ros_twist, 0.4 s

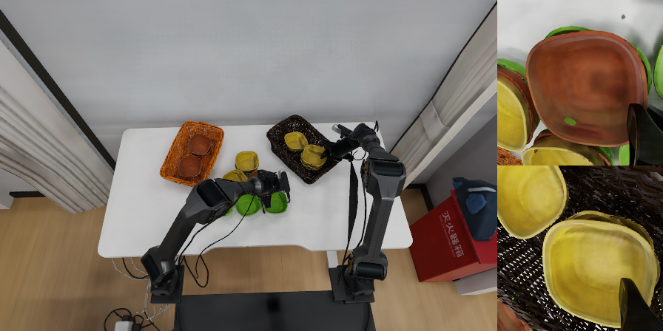R 460 -274 101, 16 37 -91, -29 -87 -40, 23. L 330 -11 57, 32 11 -94, -92 -21 -34, 4. Camera -188 31 1152, 50 1 -87, 0 -100 -1

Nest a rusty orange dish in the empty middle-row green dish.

right_twist: {linear: {x: 0.000, y: -0.002, z: -0.001}, angular: {x: -0.01, y: 0.00, z: 0.01}}
right_gripper: {position: 0.000}
left_twist: {linear: {x: -0.003, y: 0.003, z: 0.027}, angular: {x: 0.01, y: 0.00, z: 0.00}}
left_gripper: {position: 0.016}
